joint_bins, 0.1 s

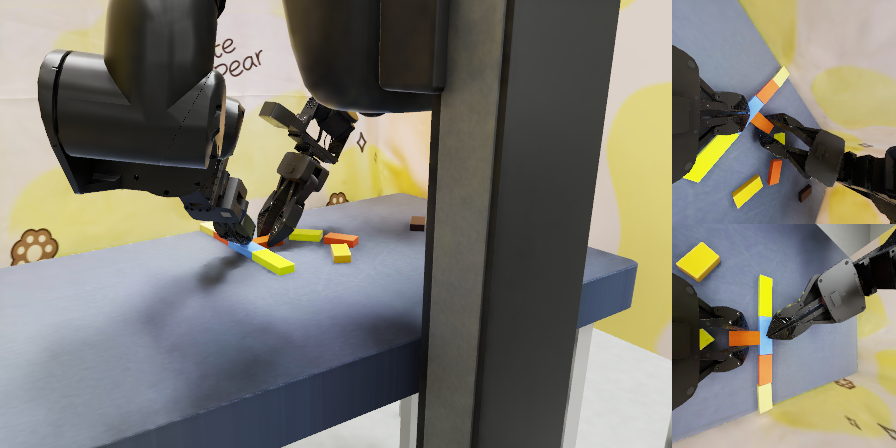R joints -44 -37 79 -106 -17 37 36, 314 37 14, -6 58 -81, 99 11 0, 27. L joints 30 21 -15 -131 -10 44 -27, 299 89 25, 51 -50 -70, -70 -71 0, 0. Camera -566 442 332, 81 -51 -29, -53 -85 0

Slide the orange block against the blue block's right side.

128 129 128 128 128 129 128 114 128 128 128 128 128 128 128 0
